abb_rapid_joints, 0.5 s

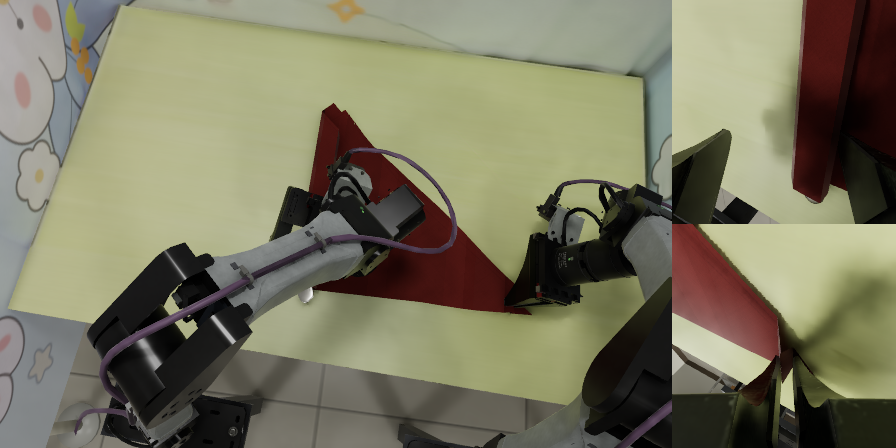R joints -20 115 71 -59 -25 -25, 269 -258 15, -5 47 -88, 2 -88 -47, 9. L joints -40 109 70 -51 -38 -37, 288 90 41, 39 47 -79, 5 -87 -50, 87. Camera 88 -3 802, 30 6 -95, 18 -98 0
T_ROB_R: MoveAbsJ [-20.3,115.0,71.1,-59.2,-25.1,-25.1], vmax, fine, tool0;
T_ROB_R: g_MoveTo 9.2;
T_ROB_L: MoveAbsJ [-40.5,109.3,69.6,-51.0,-38.1,-37.4], vmax, fine, tool0;
T_ROB_L: g_MoveTo 87.0;

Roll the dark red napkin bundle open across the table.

T_ROB_R: MoveAbsJ [-20.3,114.4,71.4,-58.7,-22.8,-25.6], vmax, fine, tool0;
T_ROB_R: g_MoveTo 0.0;
T_ROB_L: MoveAbsJ [-37.8,104.9,69.0,-53.5,-37.4,-33.6], vmax, fine, tool0;
